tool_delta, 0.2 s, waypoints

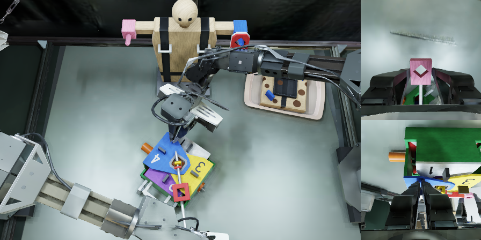R -11 706 257, -39 76 -53, 81 1 -59, 0. L 19 731 20, -2 100 1, -99 -1 -14, 36. Camera 808, 0 92 40, 100 0 0

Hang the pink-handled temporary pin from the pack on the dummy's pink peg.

R506500502499502500500 L534503505499501503464
